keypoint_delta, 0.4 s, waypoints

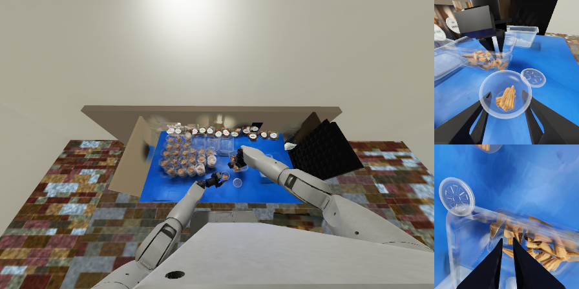R 184 965 350, -2 99 -15, -45 13 89, 19. L 63 959 261, 85 34 40, 43 0 -90, 55. Base. Camera 1001, 0 86 50, 100 0 0

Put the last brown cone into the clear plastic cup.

R502505500502498495498500503 L500500500498500504502500496 B500500500
